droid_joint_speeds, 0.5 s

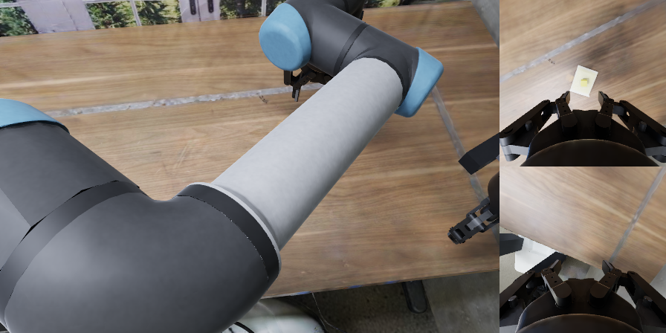R joints -227 -106 134 -118 -90 -70, 322 -399 145, 0 0 -100, 39 -92 0, 85. L joints -226 -50 66 -105 -90 -22, 615 -197 140, -1 1 -100, -41 -91 0, 60. Camera 149 2 756, 47 -7 -88, -14 -99 1

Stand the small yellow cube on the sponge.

[0.00, 0.00, 0.00, 0.00, 0.00, 0.00, 0.00, 0.00, 0.00, 0.00, 0.00, 0.00, 0.00, 0.29]
